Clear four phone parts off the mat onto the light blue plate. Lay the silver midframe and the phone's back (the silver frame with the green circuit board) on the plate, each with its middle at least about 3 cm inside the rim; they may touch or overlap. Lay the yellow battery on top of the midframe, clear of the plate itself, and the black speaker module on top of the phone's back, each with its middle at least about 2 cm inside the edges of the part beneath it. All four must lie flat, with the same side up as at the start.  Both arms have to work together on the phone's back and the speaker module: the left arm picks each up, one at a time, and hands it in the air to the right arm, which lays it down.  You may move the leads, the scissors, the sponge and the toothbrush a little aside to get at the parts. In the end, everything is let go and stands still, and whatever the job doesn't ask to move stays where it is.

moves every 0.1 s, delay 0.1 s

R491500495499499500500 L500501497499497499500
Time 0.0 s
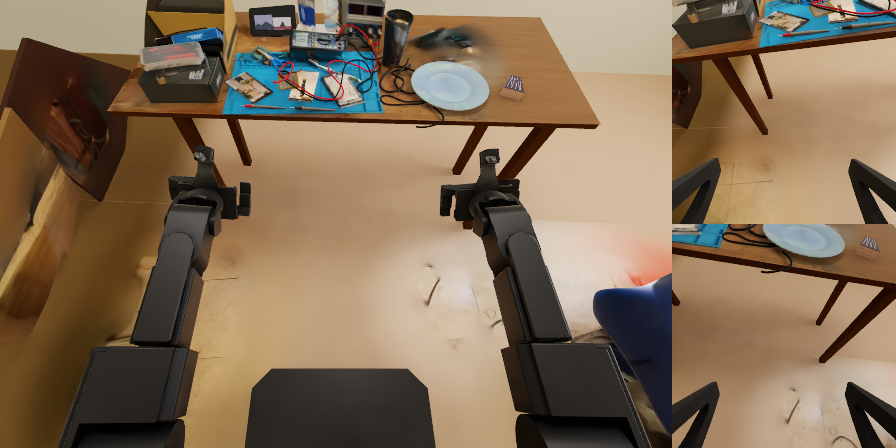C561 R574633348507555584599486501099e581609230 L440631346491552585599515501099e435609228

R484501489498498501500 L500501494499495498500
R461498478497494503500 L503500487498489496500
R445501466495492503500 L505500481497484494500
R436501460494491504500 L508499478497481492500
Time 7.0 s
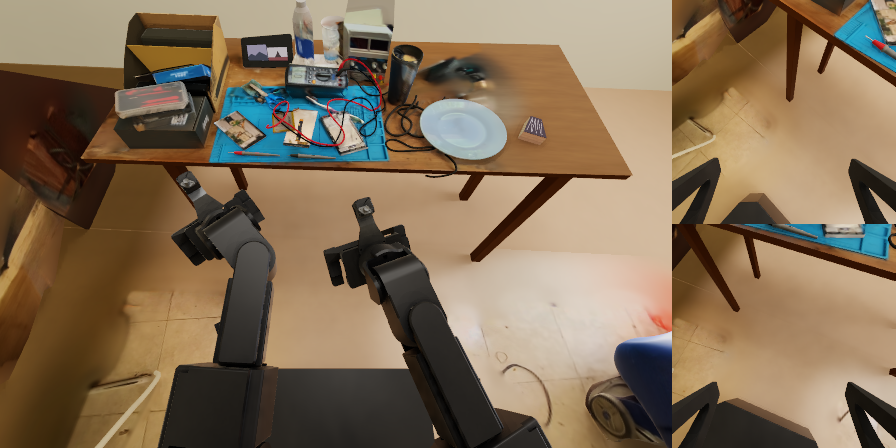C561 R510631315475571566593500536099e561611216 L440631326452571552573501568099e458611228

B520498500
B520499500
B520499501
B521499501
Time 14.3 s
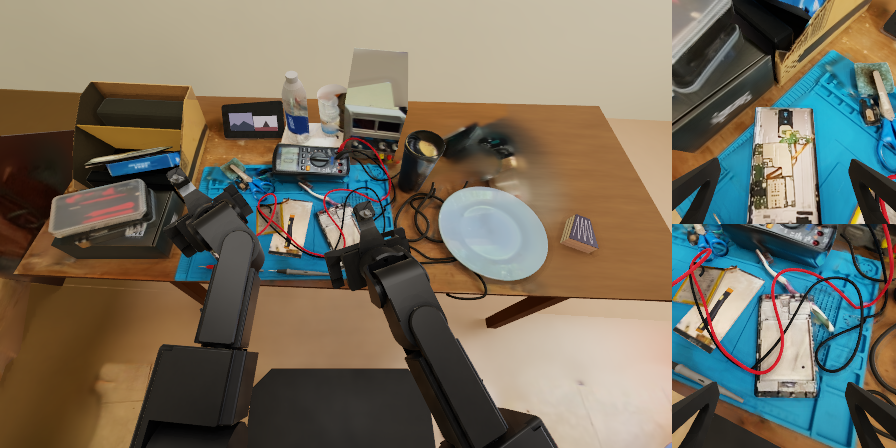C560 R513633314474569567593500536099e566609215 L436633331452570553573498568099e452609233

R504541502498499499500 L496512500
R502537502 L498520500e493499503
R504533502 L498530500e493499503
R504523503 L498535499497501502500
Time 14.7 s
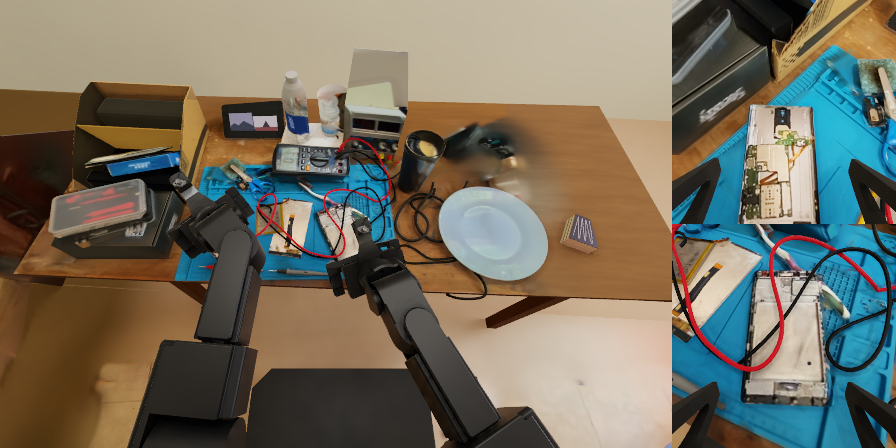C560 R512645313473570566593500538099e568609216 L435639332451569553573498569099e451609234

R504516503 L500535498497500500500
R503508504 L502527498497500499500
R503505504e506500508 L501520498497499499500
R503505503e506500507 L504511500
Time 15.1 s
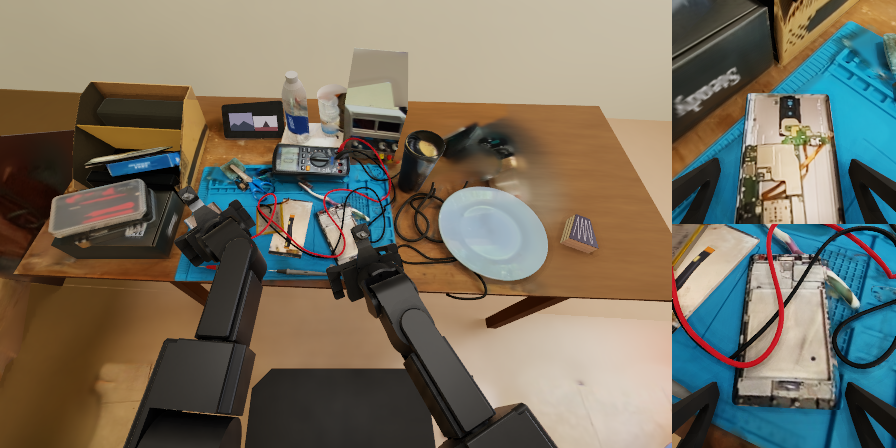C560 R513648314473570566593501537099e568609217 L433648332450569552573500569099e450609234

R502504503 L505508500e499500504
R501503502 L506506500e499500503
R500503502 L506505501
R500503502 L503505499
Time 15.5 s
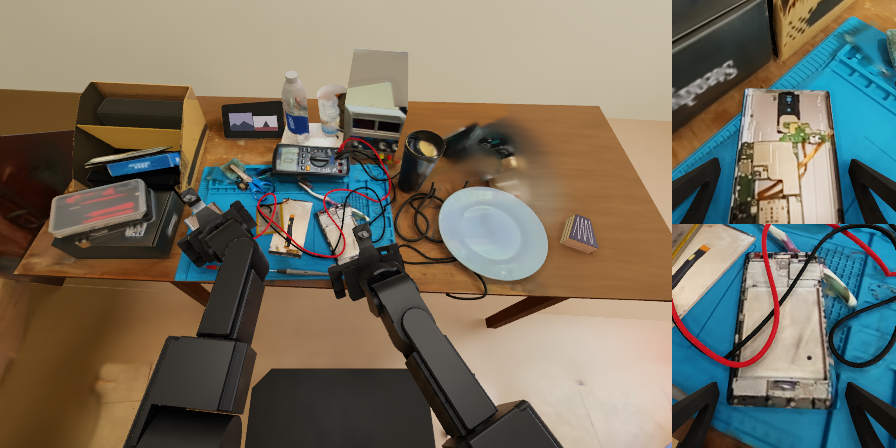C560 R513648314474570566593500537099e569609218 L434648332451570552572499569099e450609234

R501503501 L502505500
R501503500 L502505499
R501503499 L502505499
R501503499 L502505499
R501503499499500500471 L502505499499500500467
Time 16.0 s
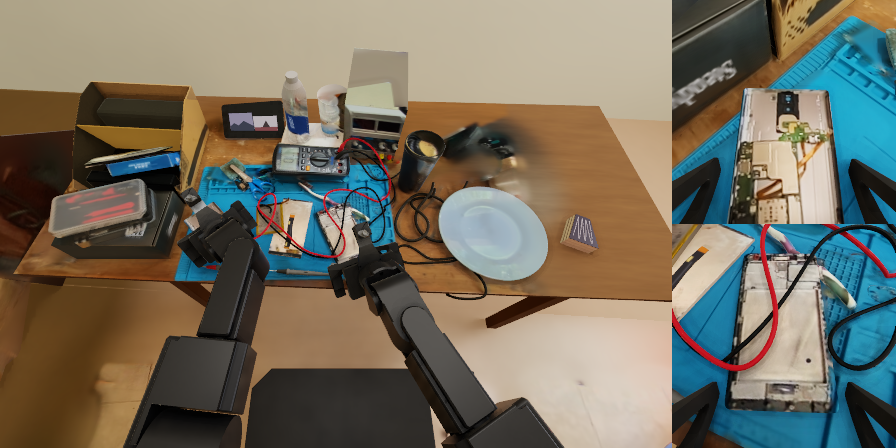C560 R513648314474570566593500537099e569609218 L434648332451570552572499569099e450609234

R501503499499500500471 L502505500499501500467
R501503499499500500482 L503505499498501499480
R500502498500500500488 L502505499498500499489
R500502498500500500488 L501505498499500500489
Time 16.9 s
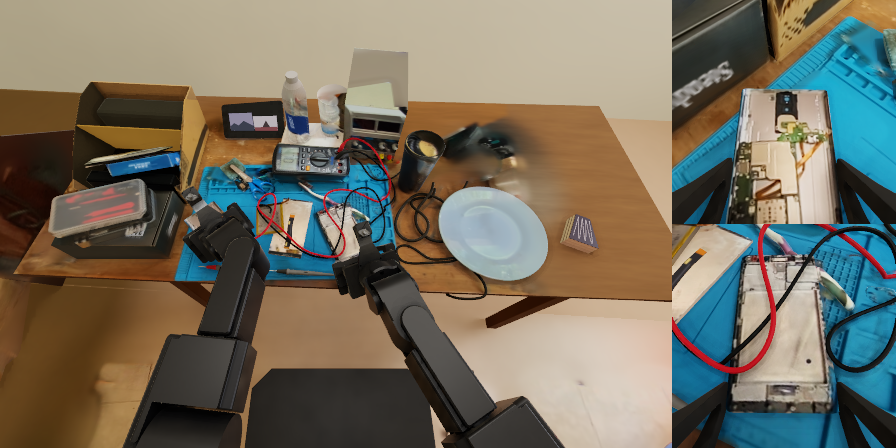C560 R514648315474571566593500536082e569609218 L435648332451571552572500569078e449609235

R504491485497500498490 L503468505501505500490
R507487480498500497490 L499454508503505501490
R511488465501499497490 L500449511506508502490
R513490456503499497490 L504452511506511502490
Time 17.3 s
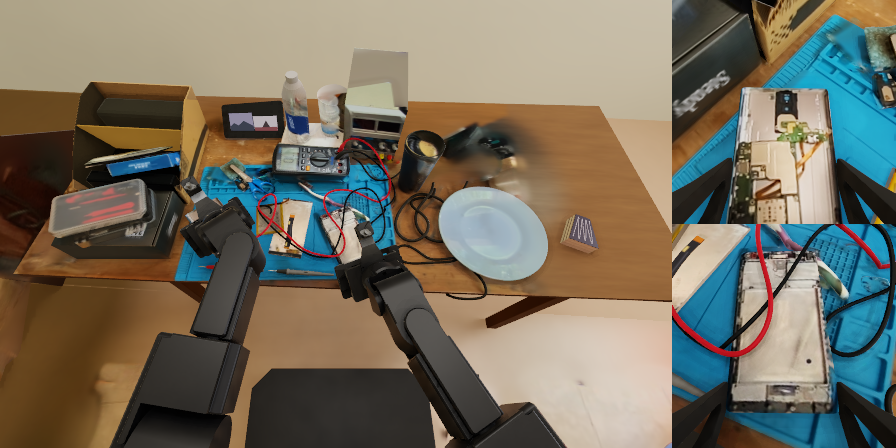C560 R516646309477574563593497536082e572608214 L437639333457574552578501562078e444608235

R519492455503500496490 L510460507505515502490
R523490463503500497490 L514467504505519502490
R533485479504500498490 L520478500504522501490
R543483490503500498490 L523483498504525501490
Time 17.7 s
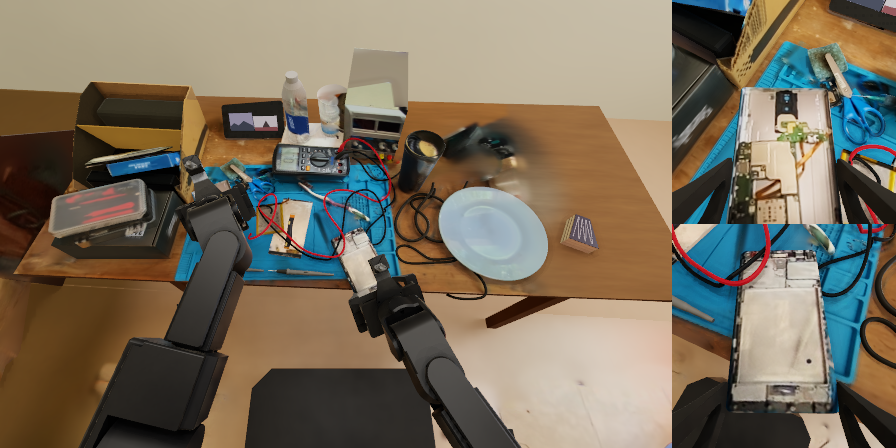C560 R528645295482574565592490537082e582604202 L446631335476573564594500535078e434606233

R552475502503502499490 L525484498504526500490
R554468508503502500490 L523483498504526501490
R558469512503502501490 L523483499504525501490
R562475514503502501490 L525484498504526501490
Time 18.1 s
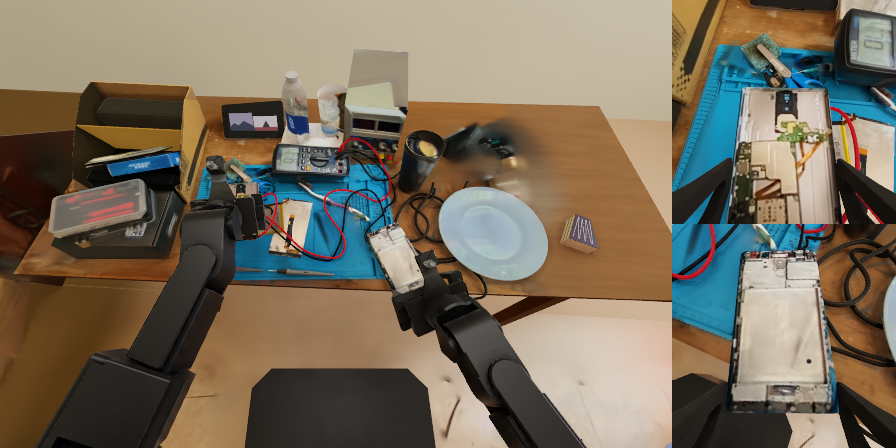C560 R549638299482573566593492535082e598597200 L457629334502573569600499497078e423602232

R569484517503503500490 L526485498504526501490
R570490519503503500490 L526485499504526501490
R573497518502503499490 L526483501504526500490
R575501518 L525482504504526500490
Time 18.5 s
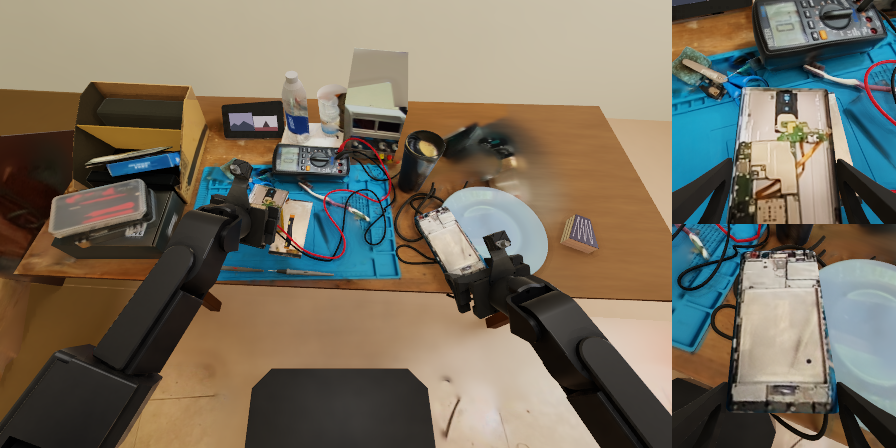C560 R572635304481571568594494532082e612589202 L468628331527572564593498464078e415598234

R573501522501502499490 L523485503504525501490
R571501525501503499490 L523490502502525502490
R556505528502503498490 L524493500502526501490
R543510529501502497490 L523492502502525501490
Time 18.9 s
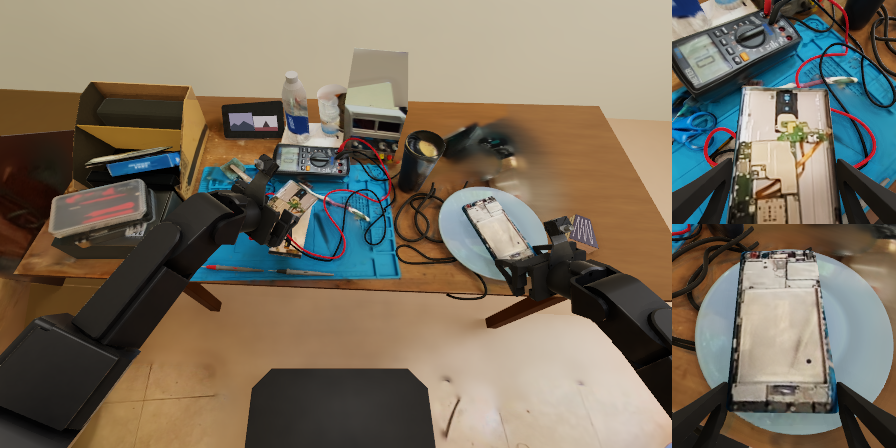C560 R598637313483571569595493530082e622581207 L480625330550570550572498431078e408592244

R525510523 L521493502502524502490
R516507516501501498490 L523493503502525501490
R505504506 L523494502501525501490
R498502501 L522495503502524501490
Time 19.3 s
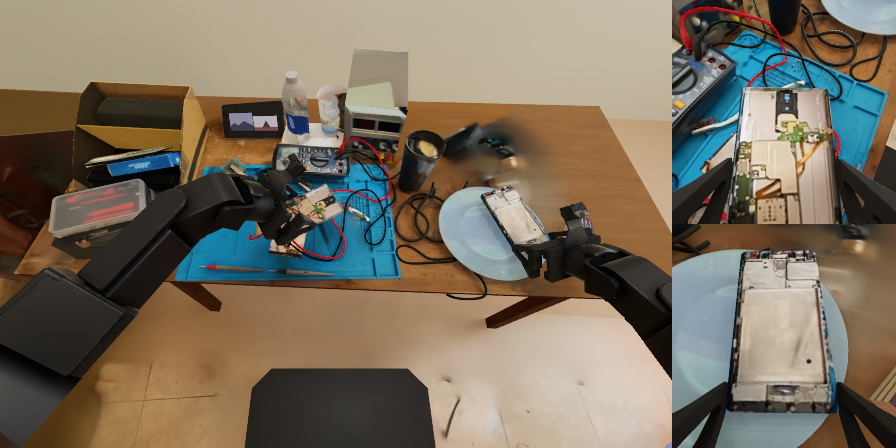C560 R606640320486570570596492528082e624580213 L490623328565571528541499409078e408586258

R496498501 L525494503501525500490
R496497501 L528495502501525500490
R496497501 L531493503501523499490
R496497501 L529495501501522500490
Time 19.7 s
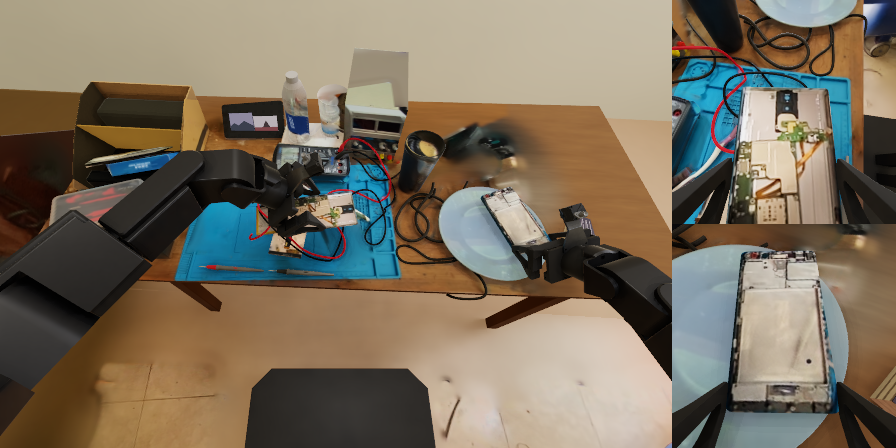C560 R606640320486571569596492528082e624581214 L499622327571570504506499400078e411580272

R496497501 L520497502501515501490
R497498501 L514497504501509501490
R497498501 L509497500501505499490
R497498501 L507498501
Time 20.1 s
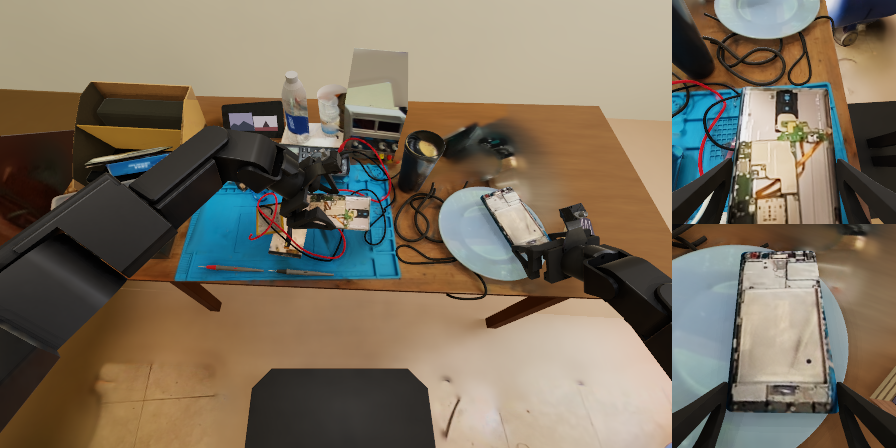C560 R606640320486570570596492528082e624581214 L503622328570571493491498400078e417576281

R498498501 L506497500
R498499501 L506496500
L506496500
L506496500
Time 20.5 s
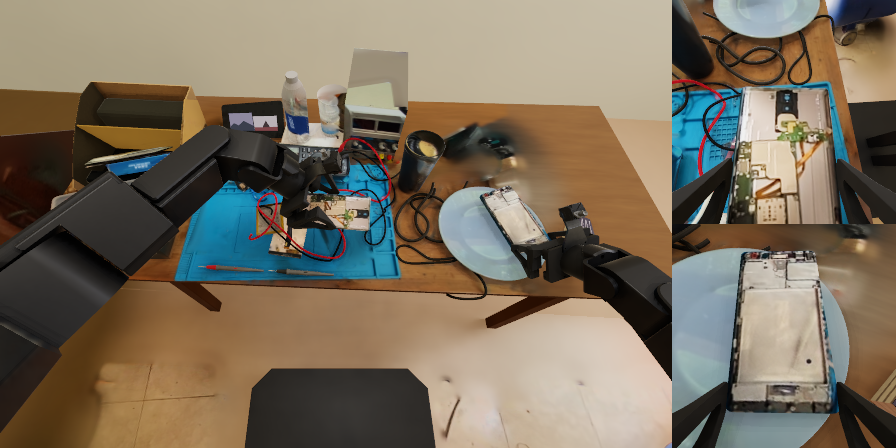C560 R605640320485570570595492529082e624581214 L503622328570571493491498400078e417576281

L506496500
L505496500
L503497500
L502497500
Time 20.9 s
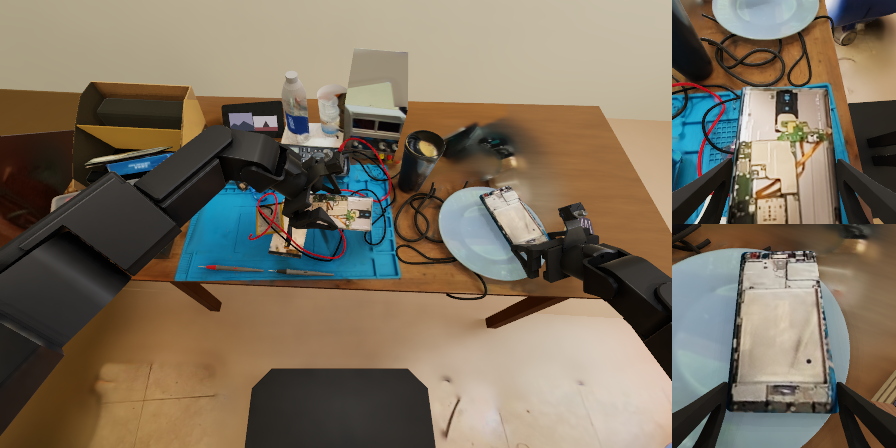C560 R605640320485570570595492529082e624581214 L504622328570571493491499400078e418576281

L502497500
L501498500
hold
hold
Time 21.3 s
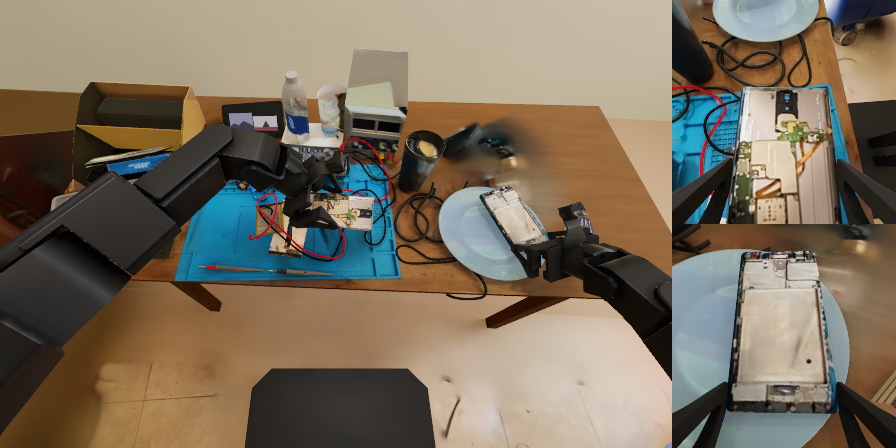C560 R605640320485570570595492529082e624581214 L504621328570571493490500400078e418576281

hold
R501504499
R501508498
R502515497
R503521495
R503520495497501501514
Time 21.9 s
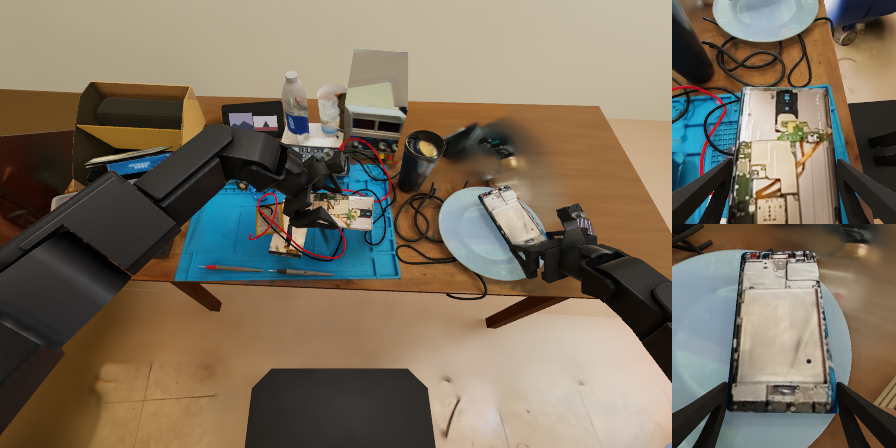C560 R605642320485569571595490530082e624581214 L504621328570571493490500400078e418576281

R502515495497501501510
R503509498499501500507
R502507498
R501493493
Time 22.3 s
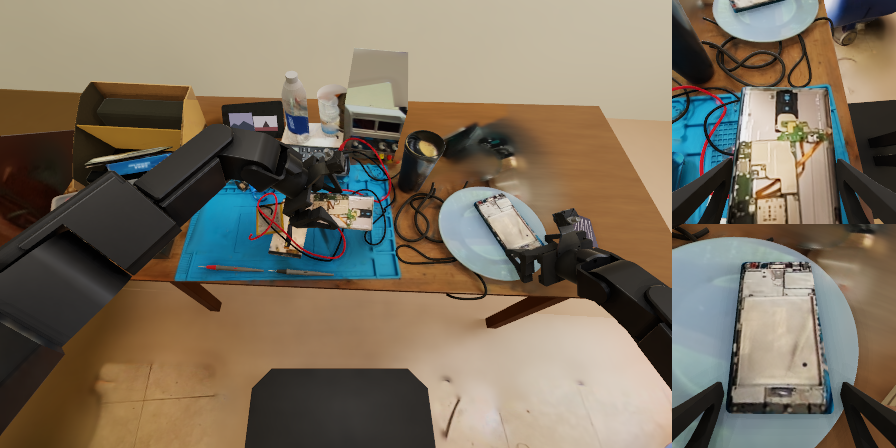C560 R605644320485569570595490530091e624581214 L504621328570571493490500400078e418576281

R500478490498500501500
R480469493500491502500
R468473494499483500500
R449477500498476501500
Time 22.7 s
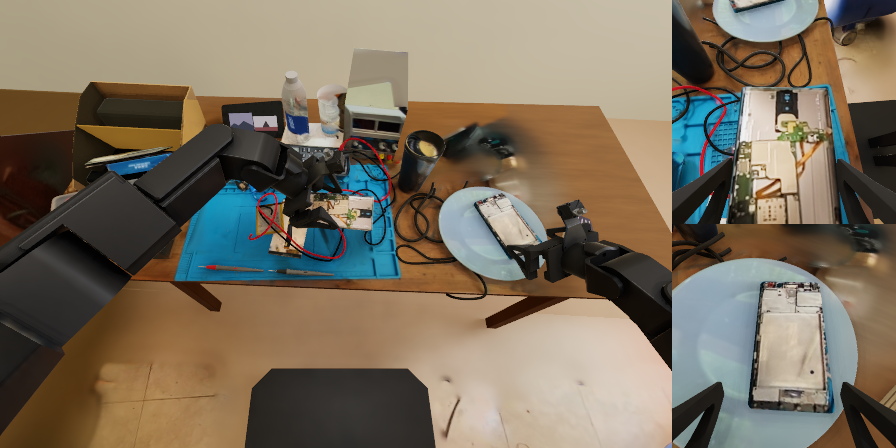C560 R598634318476570567591492541091e626579216 L504621328570571493490500400078e418576281

R436479506498472501500
R435474514500471501500
R436475512499471501500
R437479509498471501506
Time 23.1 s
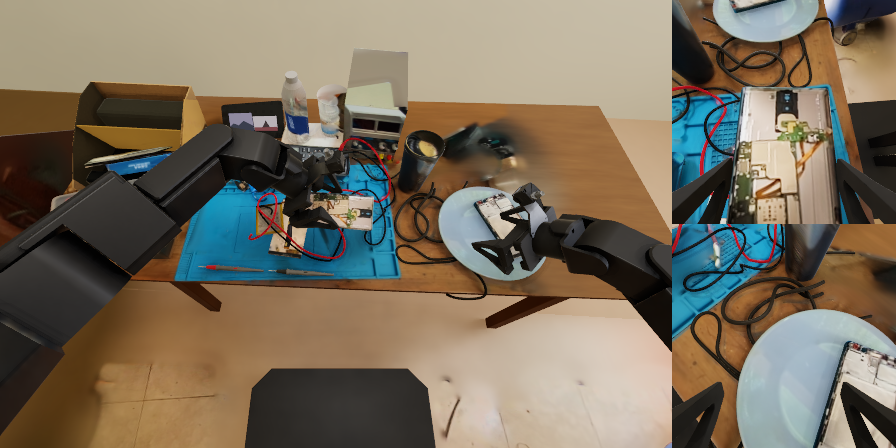C560 R571626321450572548566495575091e626578230 L504621328570571493490500400078e418576281

R435480510499472502506
R433483511498473503506
R432485510496472503500
R437491512497476502500
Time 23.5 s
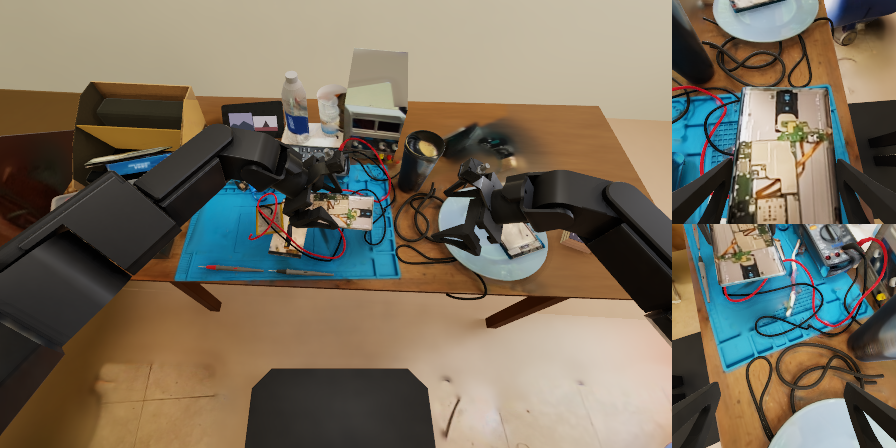C560 R544616323433571521527497596097e620578251 L504621328570571493490500400078e418576281

R440495513498481501500
R448509506496490500500
R453516504496496501500
R469517501497499501500
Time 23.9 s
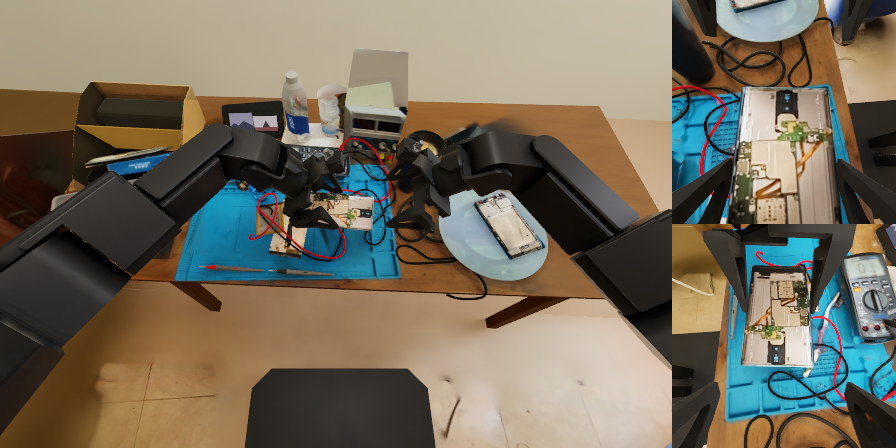C560 R522614327430571507508498600098e608580268 L504621328570571493490500400078e418576281

R481514502
R494508502
R499506501
R499504501
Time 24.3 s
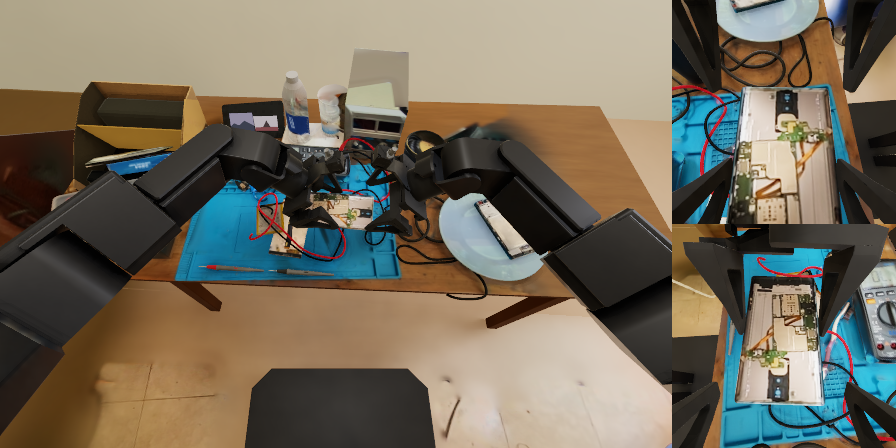C560 R517617327429570507508498600098e603582270 L504621328570571493490500400078e418576281

R499504501
R499504501
R499504500
R499503500
R499502499
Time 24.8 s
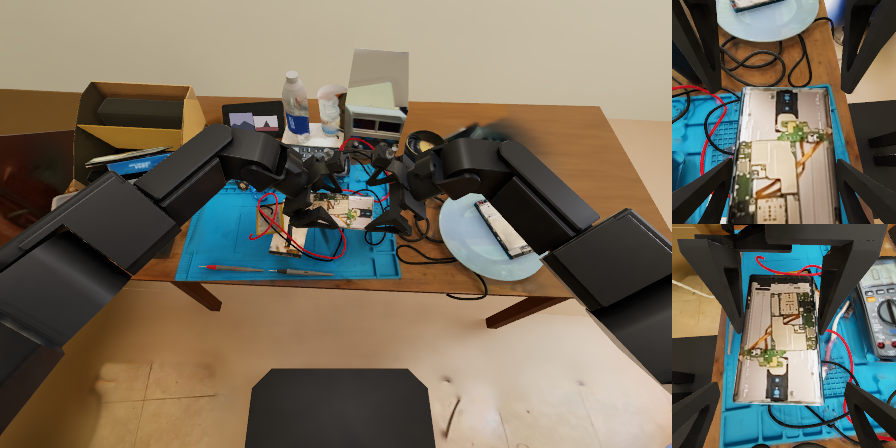C560 R517617327430571507509499600098e603582270 L504621328570571493490500400078e418576281

hold
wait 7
R497508499
R494514499499501500500
R494515497498501500495
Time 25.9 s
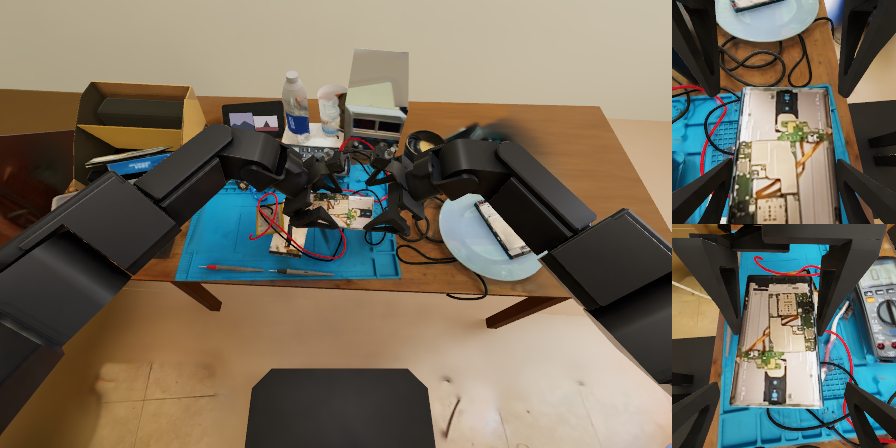C560 R516619328429570507509499600097e602583270 L504621328570571493490500400078e418576281

R495514495498500500495
R499511495
R500507495
R500504496
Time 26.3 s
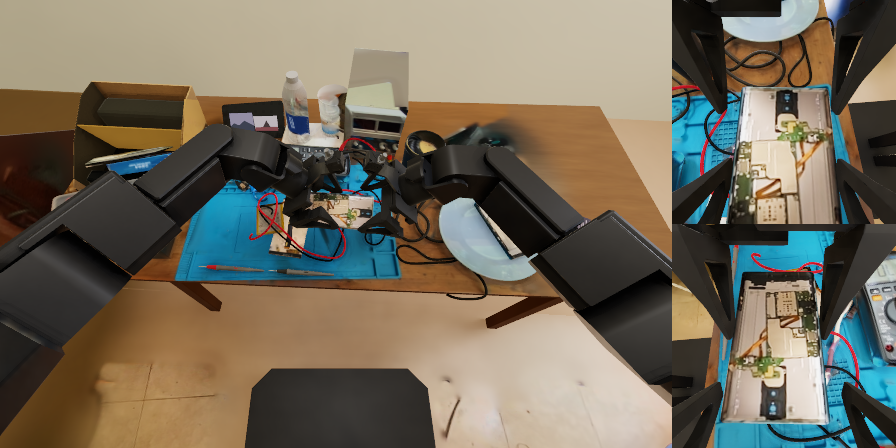C560 R515621328429570507510500600093e600584270 L504621328570571493490500400078e418576281

R501504496
R501504496499500500472
R501504496499500500472
R501504497500501500485
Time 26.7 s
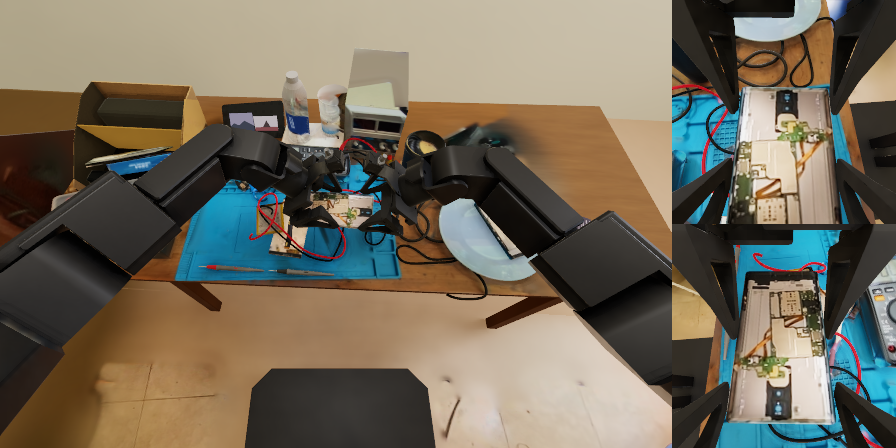C560 R515622327429570506509500600079e600584270 L504621328570571494491500400078e418576281

R501503498500501500487
R501502498500500499487
R501501499500500499487
hold
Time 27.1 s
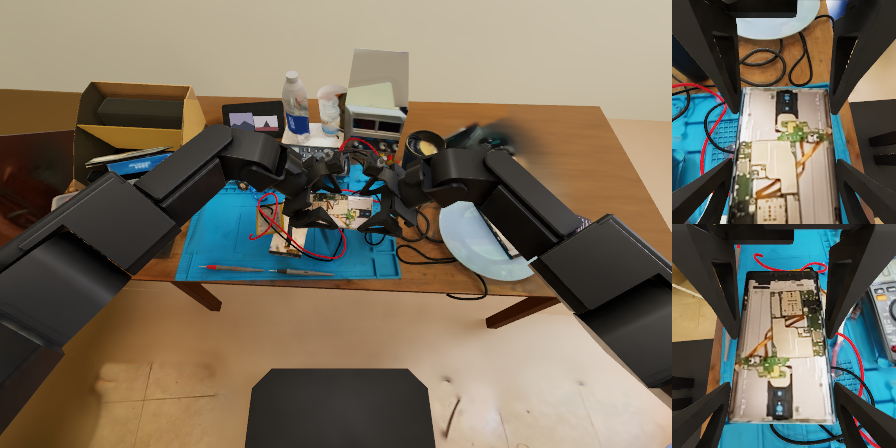C560 R515622327429570507510500600079e600585270 L504622328570571493490500400078e418576281

hold
hold
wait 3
L501499500500500500515
L501499500500500500515
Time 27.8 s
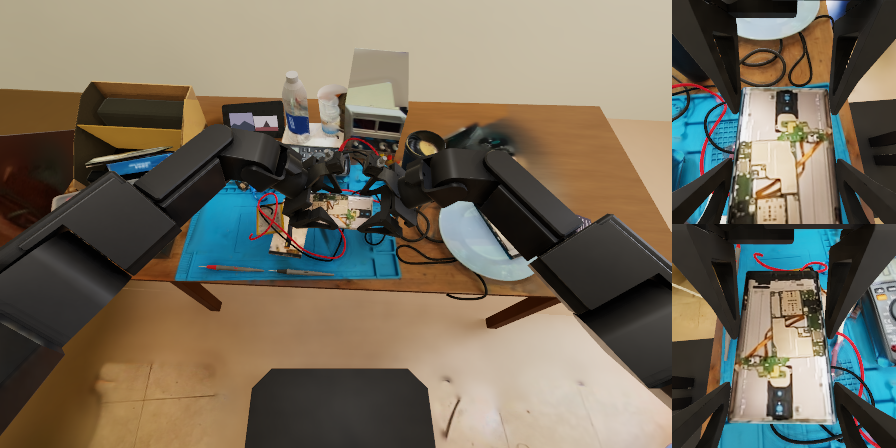C560 R515623327429570507510501599079e600585269 L504621328570571493490500400084e418576281

L501499500501500500512
R500498502 L498502502
R500497503 L498503501
R501497503 L498503501
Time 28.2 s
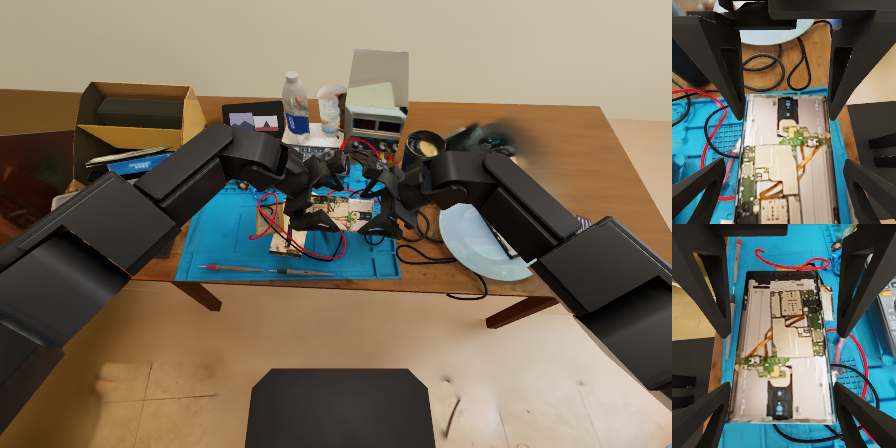C560 R515623326430571506510501599079e600585269 L505621327571570493490500401091e418576281

R500497503 L498503501
R500498502 L493499501
L488495502
R519499494500503500490 L477488503
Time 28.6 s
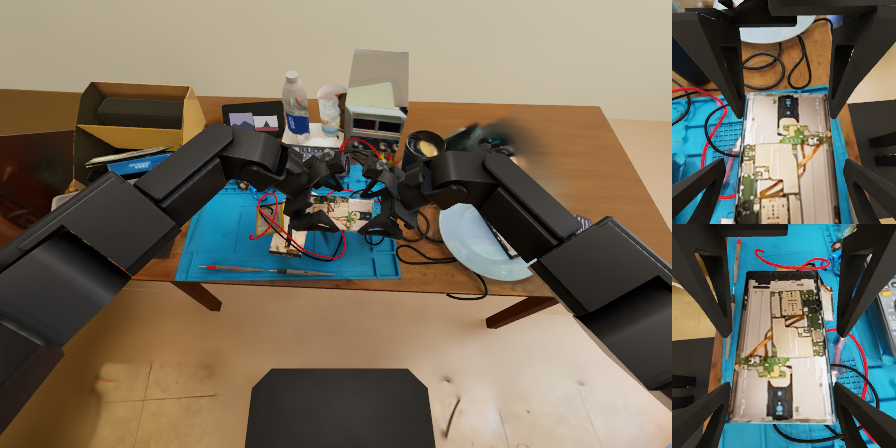C560 R515623326430571507510501599079e603585266 L503620327571570492489500401091e415575281

R536499486500506501490 L464482506500498501500
R553504476499514501490 L452487513500490503496
R555510470497520500490 L449494516499484504500
R547508464498523502490 L445504515497476506488
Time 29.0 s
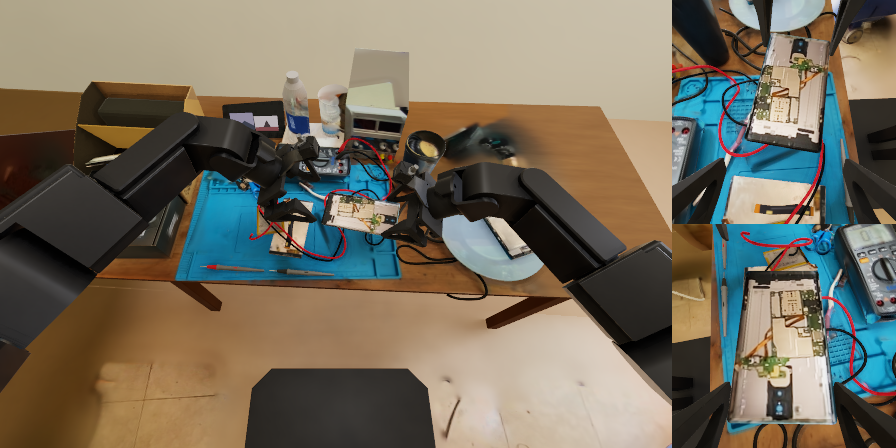C560 R533625321433571519529502596079e611585253 L489615332569572500501499400088e407572277

R543504465499525503490 L441515514496471508490
R546505470499526503490 L440517511496470507486
R549509476499527502490 L440515514496469507491
R553511488499528501490 L443513515496470506486
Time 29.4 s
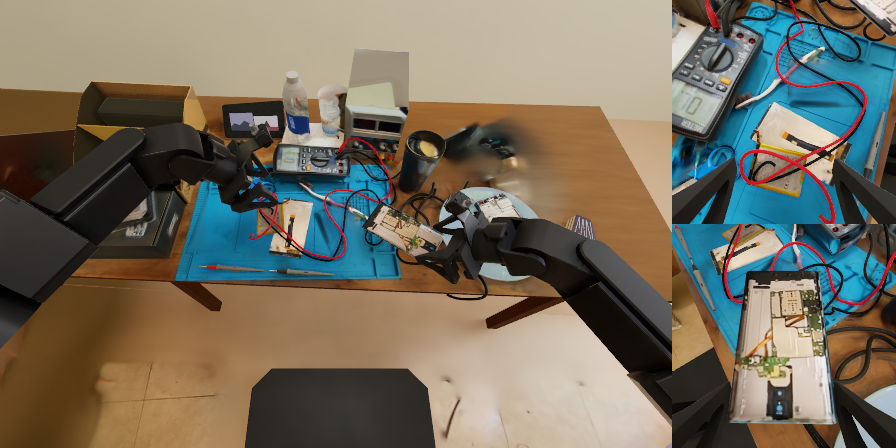C560 R551629312442569543565506576079e620585228 L465621341553581525546498411068e398571267

R554514494498528501490 L444514515496471506491
R557518504498528501490 L453518514497476505489
R557521510498527502490 L460522514497481505494
R546523509497523502490 L470530513497486504500
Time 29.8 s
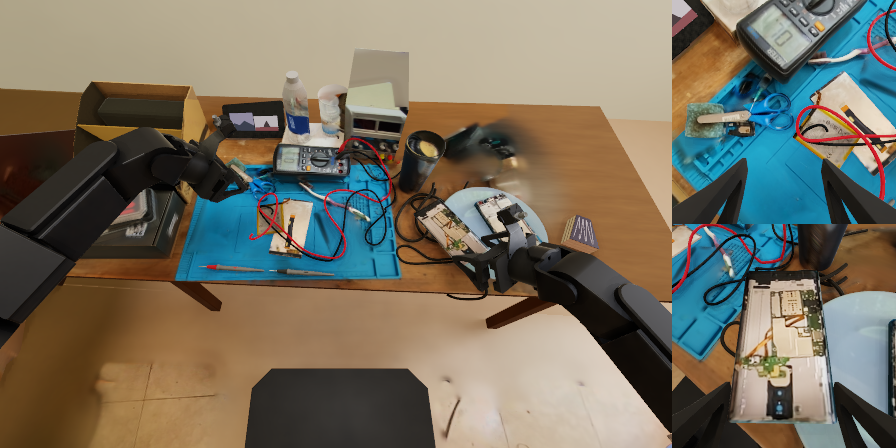C560 R574634314462569562589507546079e620585214 L447626349536585539573500432053e396573262

R535522504496518502490 L480535513497491502500
R518515499498510502490 L495535512497496500500
R509510498498505502490 L499532513
R503507496498502501490 L498523509
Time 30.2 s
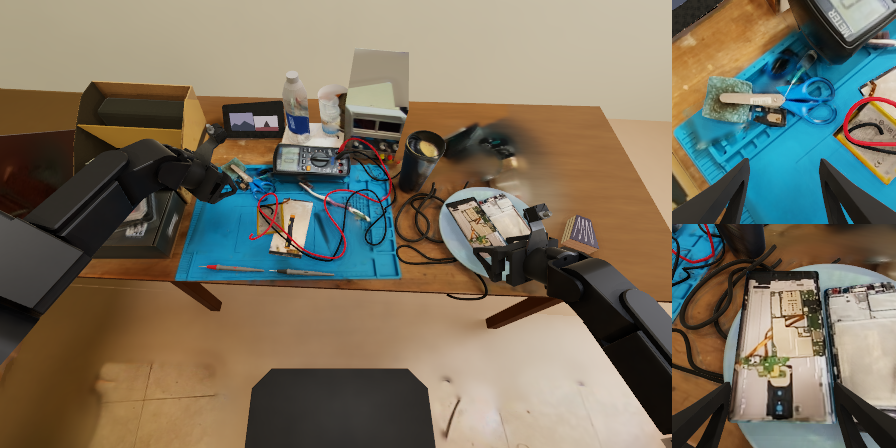C560 R583638316472570566595509531079e618586212 L443637355532586540578501437053e399574265

R501506496 L496518504498498501500
R500505496 L497512501
R500505496 L500507500
R500505496 L502504501
